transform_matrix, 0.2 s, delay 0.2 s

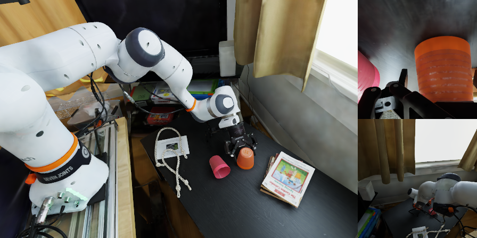R 583 30 35, -2 -69 -72, 100 -3 0, 88. Camera 289 -358 771, 8 73 -68, 95 -27 -18
matrix: 0.018 1.000 -0.020 0.583 0.719 -0.026 -0.694 0.030 -0.695 -0.002 -0.719 0.035; gripper: 0.088

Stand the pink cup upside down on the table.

matrix: 0.014 1.000 -0.007 0.581 0.710 -0.015 -0.704 0.055 -0.704 0.005 -0.710 0.095
